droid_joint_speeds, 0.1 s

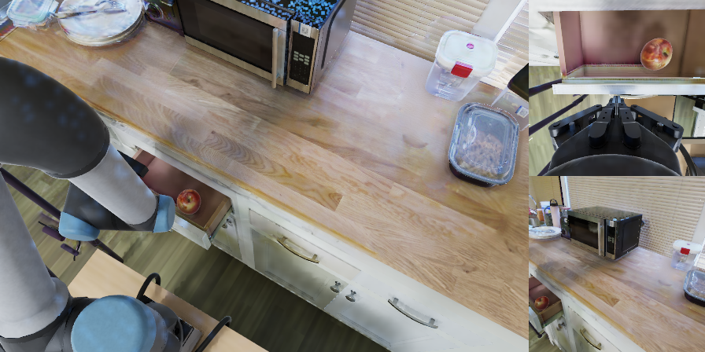R joints -151 -63 147 -178 -92 29, 244 277 -81, 7 0 -100, 0 -100 0, 1. Camera 81 -239 879, 39 23 -89, 51 -86 0

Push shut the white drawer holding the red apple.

[-0.01, 0.05, -0.04, -0.12, -0.09, -0.01, 1.00]
